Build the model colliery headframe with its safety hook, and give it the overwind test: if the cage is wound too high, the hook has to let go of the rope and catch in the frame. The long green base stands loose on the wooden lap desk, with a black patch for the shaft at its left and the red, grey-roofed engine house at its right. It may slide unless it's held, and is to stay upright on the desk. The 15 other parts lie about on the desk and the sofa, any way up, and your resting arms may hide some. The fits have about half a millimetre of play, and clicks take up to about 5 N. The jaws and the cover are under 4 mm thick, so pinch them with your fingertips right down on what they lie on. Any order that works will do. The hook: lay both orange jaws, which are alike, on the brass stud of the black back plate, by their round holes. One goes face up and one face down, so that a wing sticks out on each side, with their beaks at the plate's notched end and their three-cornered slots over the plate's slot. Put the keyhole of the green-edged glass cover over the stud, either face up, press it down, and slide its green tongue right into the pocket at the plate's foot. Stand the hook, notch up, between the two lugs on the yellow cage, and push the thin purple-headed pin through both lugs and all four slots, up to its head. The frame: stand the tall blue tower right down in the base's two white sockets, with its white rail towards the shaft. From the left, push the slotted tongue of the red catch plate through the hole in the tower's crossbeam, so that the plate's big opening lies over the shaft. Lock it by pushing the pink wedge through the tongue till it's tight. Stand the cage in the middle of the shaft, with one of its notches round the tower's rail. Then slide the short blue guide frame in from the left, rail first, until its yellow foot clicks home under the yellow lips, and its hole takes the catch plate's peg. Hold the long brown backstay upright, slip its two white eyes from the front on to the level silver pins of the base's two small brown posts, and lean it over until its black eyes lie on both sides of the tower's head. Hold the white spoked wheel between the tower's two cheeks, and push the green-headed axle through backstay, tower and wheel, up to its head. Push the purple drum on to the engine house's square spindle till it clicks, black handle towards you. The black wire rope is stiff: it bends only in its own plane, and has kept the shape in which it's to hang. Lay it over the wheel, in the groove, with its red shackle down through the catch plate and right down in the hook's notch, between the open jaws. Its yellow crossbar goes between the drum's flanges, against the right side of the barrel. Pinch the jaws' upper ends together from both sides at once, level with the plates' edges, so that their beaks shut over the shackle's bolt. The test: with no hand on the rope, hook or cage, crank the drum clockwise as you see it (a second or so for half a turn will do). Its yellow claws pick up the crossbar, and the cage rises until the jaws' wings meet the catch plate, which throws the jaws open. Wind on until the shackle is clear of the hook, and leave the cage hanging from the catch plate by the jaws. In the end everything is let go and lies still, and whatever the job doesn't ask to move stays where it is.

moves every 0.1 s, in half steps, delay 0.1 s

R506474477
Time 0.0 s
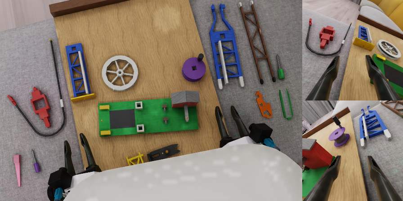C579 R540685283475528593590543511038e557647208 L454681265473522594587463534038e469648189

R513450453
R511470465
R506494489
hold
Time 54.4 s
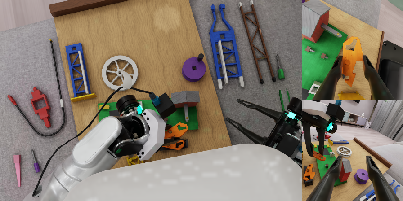C579 R536651276413504550546467582034e594616236 L511671266567575504546463419028e453639227

R511510494482506499500 L499522492514508512490
R511510494482506499500 L500522490512508512490
R509508493484506500500 L497520491511508510490
R509508495486506500500 L497518493511508510490
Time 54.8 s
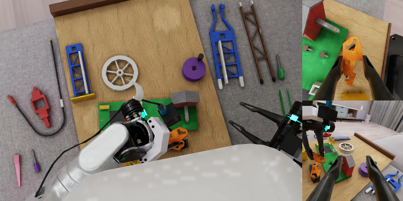C579 R538652274416509553550477584034e595615235 L511675264561579507544474414028e453640226

R509508495486506500500 L499518494509506509490
R509508495486504500500 L499516494509506509490
R507506495488504498500 L499514494507506507490
R507506497490504499500 L499512494507504507490
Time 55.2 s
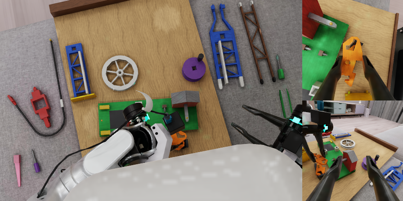C579 R540654273417515555553485584034e596614235 L510678263556582510541483410028e453640225

R507506497492504499500 L499512494507504507490
R505504497494504499500 L501508496505504505490
R504504499494504499500 L498508498503504505490
R506504499494502499500 L498508498503504505490
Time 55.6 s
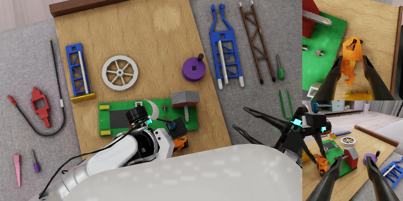C579 R540655273419518556555489583034e596613234 L510680262553584512539488409028e453640225

R504504499494502499500 L500508498505502505490
R504502499494502499500 L500508498506502503490
R504502499494502499500 L501506496504502503490
R504504499494502499500 L499506496503502505490
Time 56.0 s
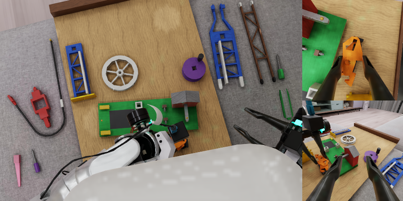C579 R541655272420520556556493583034e596612234 L510682261551585514538492408028e454640225

R504504499 L498506498
R504502499496502499500 L498506498502502502490
R504502499496502499500 L498506498504502503490
R502502498496502499500 L500506498504502503490
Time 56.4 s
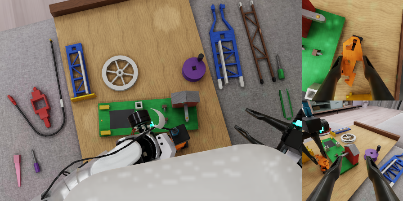C579 R542656272420522556557495582034e596612234 L510683261550585515536495407028e454641224

R502504498496502499500 L500506498503502505490
R504504499496502499500 L500506500
R504502499494502499500 L498504500502502502490
R504502499 L498504498504502503490
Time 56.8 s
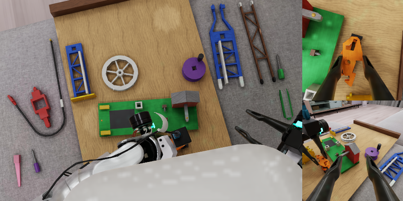C579 R542656272421524556558498582034e597611234 L510684261549586516535497406028e454641224

R504502499496502499500 L498506498
R504504499 L500506498502502502490
hold
hold
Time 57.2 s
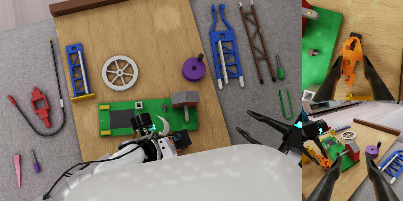C579 R542657271421525557558499581034e597611234 L510685260548586516534499406028e454641224

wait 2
L500502500
L500504498502498500490
hold
L500504498
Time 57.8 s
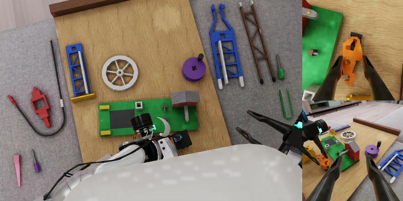C579 R543657271422525557558499581034e597611234 L510685260547586517534500406028e454641224

L498504500
L498506498
L500506498
L500506498
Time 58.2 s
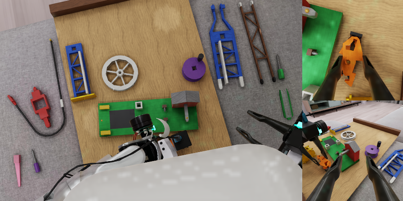C579 R543657271422525557558499581034e597611234 L510686260547586518535500406028e454641224

L500506498
L500508498
L500506500
L500506500
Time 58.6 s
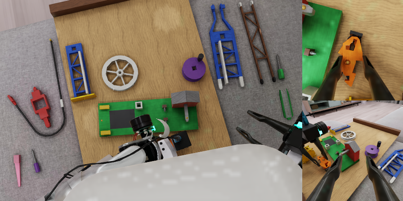C579 R543657271422525557558499581034e597611234 L510687260547586518535500406028e455641224

L500506498
L500506498
L500506498
hold
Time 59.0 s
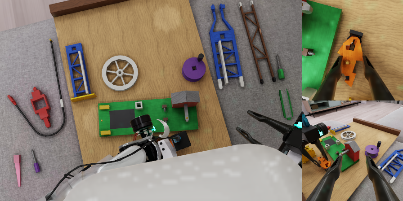C579 R543657271422525557558499581034e597611234 L510688260547586518535500406028e455641224

hold
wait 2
R508508503492504497500 L500500500500500500514
R517516509487510494500 L500500500500500500507
R515510506493508495500 L500500500500500500506
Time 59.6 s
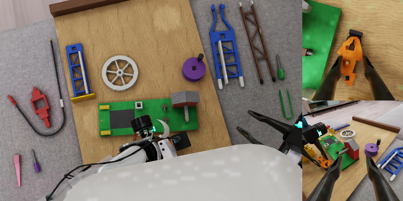C579 R544658272423528558560502580034e597611234 L510689260547586518535500406031e455642223

R514510504493506495500
R519516507487508492500
R523520509485510490500
R523518509487510490500
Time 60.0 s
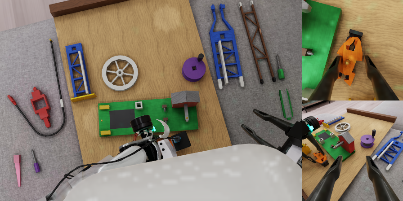C579 R547661273428537559565505576034e597610233 L510689260547586518535500406034e455642223

R513510506493506495500
R513510508493506495500 L498496500
R519516509489510492500 L498492500
R523516509487510492500 L496492499
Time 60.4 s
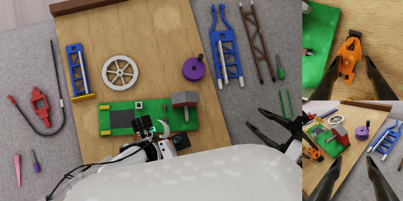C579 R551664274434545560570508571034e597609233 L510688260547586517534500406034e455641223

R523516511487510492500 L496490501
R513510508493506495500 L496494501
R513508508493506495500 L492486501
R517514509489510492500 L488478500500496500500
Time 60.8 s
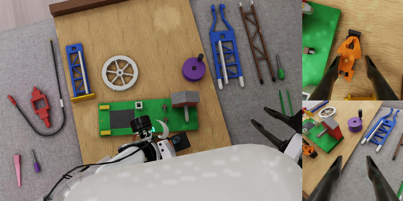C579 R554668275440553560575511566034e597609234 L509686259547586517534500406034e453641223

R521516511489510490500 L486474502
R521516511489510492500 L486474500502496498500
R513510508493506495500 L490480500
R511508508495506495500 L486486502503496496500
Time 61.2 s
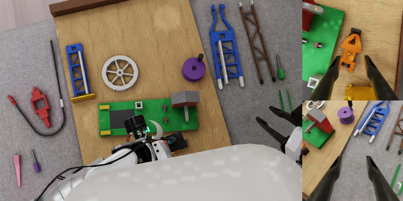C579 R558671277447561559580512559034e597609234 L507682259547586519536500407034e450640222

R513508508493506495500 L477484503505492495500
R515510508491508495500 L473484502505490497500
R515510510491508495500 L475484502505492497500
R515510510493506495500 L475482504505492495500
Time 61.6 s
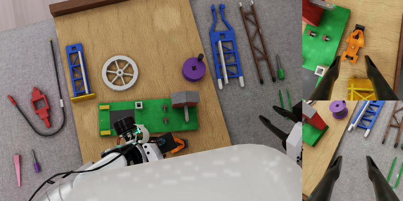C579 R561673278453567557583512554034e597609234 L503678259549584524540502409034e446639220

R513510508493506495500 L475482504503490494500
R513510508493506495500 L475484502503490494500
R513510508493508495500 L475484502505490495500
R513510508493508495500 L475484502505490495500
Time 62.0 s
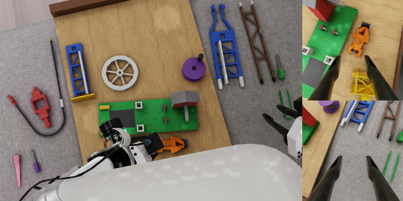C579 R564676279458572555586513550034e597610235 L498675260551581529546503411034e441637217

R513510508493506495500 L475484504505490495500
R513510510493506495500 L475484504505490495500
R513508508491506495500 L473484502505490495500
R509506507495506495500 L480488501505494497500
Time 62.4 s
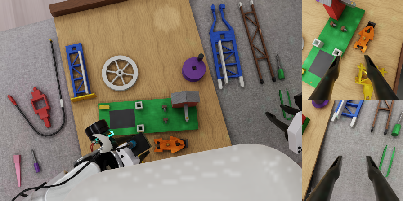C579 R567679280463578551589512544034e596611235 L493671261552578536552504415034e437636214

R509506507495506495500 L481488503505494497500
R513508508493506495500 L477484505505490495500
R515508510493506495500 L473484502505490495500
R513510508493506495500 L475484502505490495500
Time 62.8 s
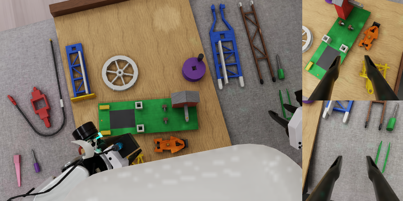C579 R570681281469582548591511540034e596612236 L489669261552575541557505418034e434633211

R513510508493506495500 L475484504503490494500
R513510508493508495500 L473484502505490495500
R509506507494506497500 L480488501505492497500
R509506507494506497500 L482488501503494496500
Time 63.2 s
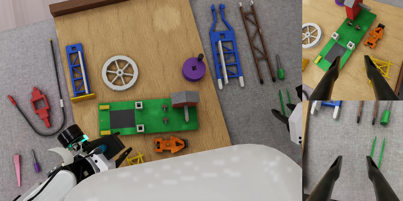C579 R573683282474586545593511535034e595613237 L484665262552571547562505422034e431630208

R511508508493506495500 L477484505505492497500
R513510508493506495500 L473484504505490497500
R513510510493506495500 L475484502505490495500
R513510508493506495500 L475484502505490495500
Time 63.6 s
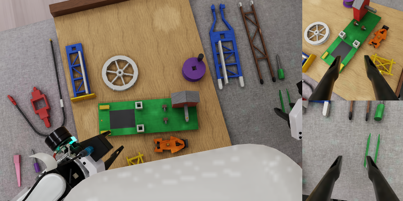C579 R575685283479589540595509530034e594614238 L479662262552568552567506426034e428628205

R513508508493508495500 L473484502505490495500
R509506507494506497500 L479488503503494496500
R509506507494506497500 L481488503503494496500
R511508508493506495500 L477484503505492495500
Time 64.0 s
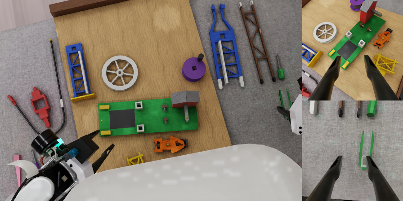C579 R578688284483592536596508525034e593616239 L475660263551565556571505430034e426624203

R513508508493506495500 L475484502505490495500
R513510508493506495500 L473484502505490497500
R513510508491506495500 L473484502505490497500
R511510508491508495500 L475484502505490495500
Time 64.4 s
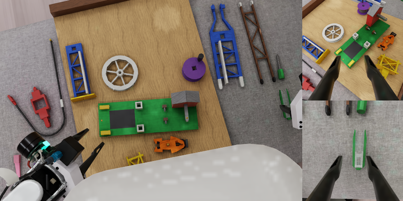C579 R581690285488594531598505520034e592618240 L470656263550561562576505435034e424621200

R509506505494506497500 L482488501505494497500
R504502503 L482488501505494497500
L477484503505492495500
L473484504505490495500
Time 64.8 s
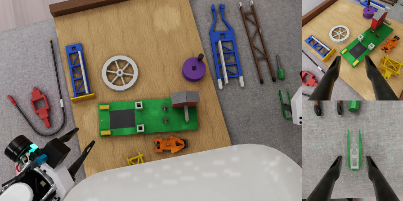C579 R582691285491596528598504517034e590619241 L466653264549557567579504439034e423617199

L475484502505490497500
L475486502505490497500
L477486503503492496500
L479488503503492496500
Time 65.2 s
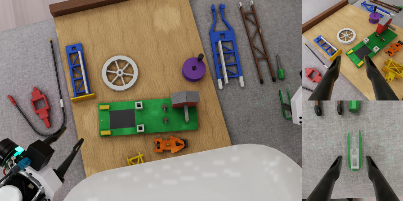C579 R582691285491596528598504517034e590619241 L461650264546553572583503444034e421613197

L488492502
L488494500502496498500
L486492502
L486492502502494498500
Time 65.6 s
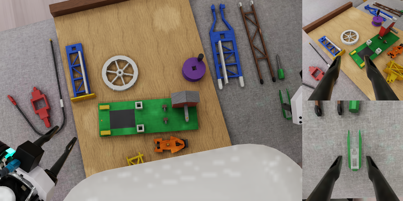C579 R582691285491596528598504517034e590619241 L458649264545550574585502447034e421610197

L488490502502494498500
L488492500502496498500
L488492502502496498500
L490494502
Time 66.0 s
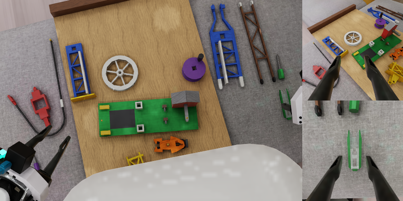C579 R582691285491596528598504517034e590619241 L456647265543548576587501450034e420607196

L492494501502498498500
L492494501502496498500
L492496501
L494496501502498498500
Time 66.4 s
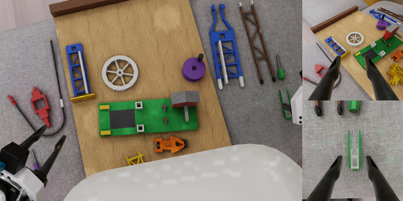C579 R582691285491596528598504517034e590619241 L454646265542547578588501452034e420606196

L494496501
L494496501
L494496501500498500500
L494496501
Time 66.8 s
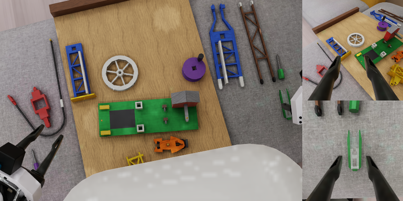C579 R582691285491596528598504517034e590619241 L453645265542546578588500453034e420605196

L496496501502496500500
L496496501
L496496501
L494496501500498498500
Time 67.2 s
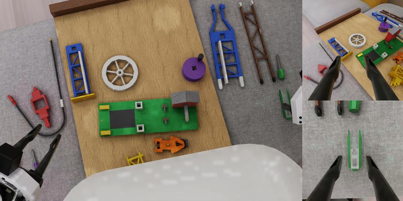C579 R582691285491596528598504517034e590619241 L452645265540546579589501454034e420604196

L494496501
L496496501
L496496501502498498500
L496496501
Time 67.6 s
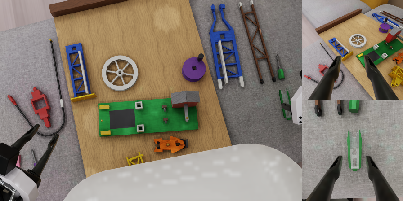C579 R582691285491596528598504517034e590619241 L451644265540545580589500455034e420603196

hold
hold
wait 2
R500502502
R500504502
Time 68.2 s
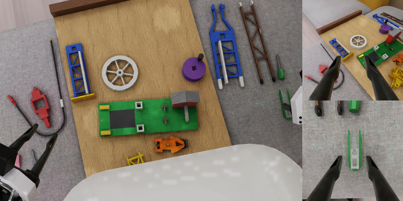C579 R582691285491596528598504517034e590619241 L451644265540544580590500456034e420603196

R500506502
R500506502
R500504502
R502504502
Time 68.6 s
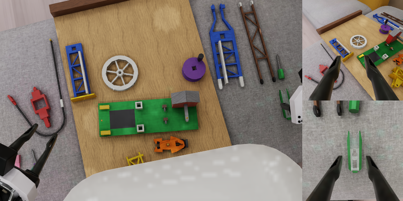C579 R582692286491596528598504517034e590620242 L451644265540544580590500456034e420603196

R502504502
R500506502
R500506502
R500504502
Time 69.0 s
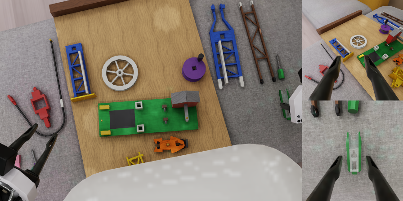C579 R582693286491596528598504517034e589621242 L451644265540544580590500456034e420603196

hold
R500504502
R500506502
R498506502
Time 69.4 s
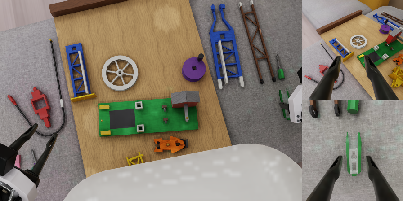C579 R582694286491596528598504517034e588621242 L451644265540544580590500456034e420603196

R500504502
R500504502
R500504500
R500506500
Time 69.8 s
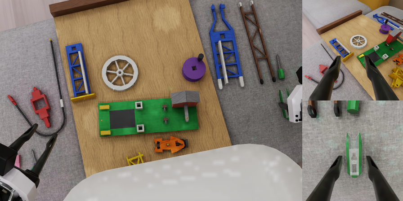C579 R582694287491596528598504517034e588622243 L451644265540544580590500456034e420603196

R502506500
R500506500
R500506502
R500504502500498500466
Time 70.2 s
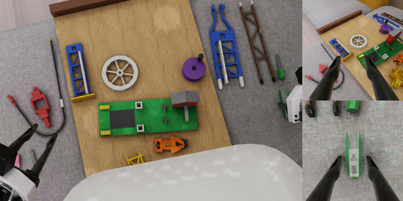C579 R582696287491596528598504517034e587623243 L451644265540544580590500456034e420603196

R500500500500498500466
R500500500500500500477
R502500500500500500477
R502500500500500500477
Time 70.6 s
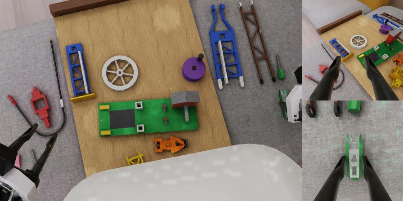C579 R582696287491596528598504517023e587623243 L451644265540544580590500456034e420603196

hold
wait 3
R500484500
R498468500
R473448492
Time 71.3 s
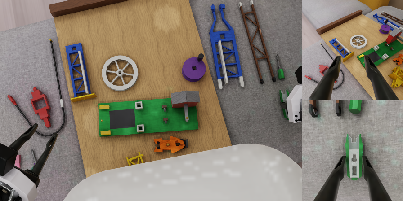C579 R581694287490596527598505518023e588621242 L451644265540544580590500456034e420603196

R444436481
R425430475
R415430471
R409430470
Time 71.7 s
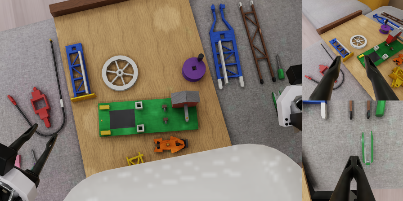C579 R569681282491596527598504517000e593614240 L451644265540544580590500456034e420603196

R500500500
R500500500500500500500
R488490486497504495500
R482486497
